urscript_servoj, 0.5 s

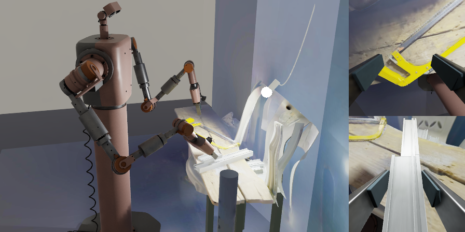R joints 126 -78 -127 -88 34 66 -3, 527 -85 61, 53 45 -71, 65 -76 0, 48. L joints -105 -99 97 -121 12 124 0, 445 406 118, 22 2 -98, 1 -100 -2, 78. Camera 518 -1776 876, -10 93 -34, 99 10 0
servoj([2.2062, -1.3531, -2.2137, -1.5282, 0.5884, 1.1447, -0.0542]) # right
rq_move(96) # right
servoj([-1.8355, -1.7249, 1.6875, -2.1109, 0.2088, 2.1669, -0.0071]) # left
rq_move(0) # left

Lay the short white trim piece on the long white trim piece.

servoj([2.2046, -1.3481, -2.2116, -1.5245, 0.5898, 1.1378, -0.0555]) # right
rq_move(234) # right
servoj([-1.8384, -1.7268, 1.6931, -2.1027, 0.2031, 2.1540, -0.0018]) # left
rq_move(2) # left
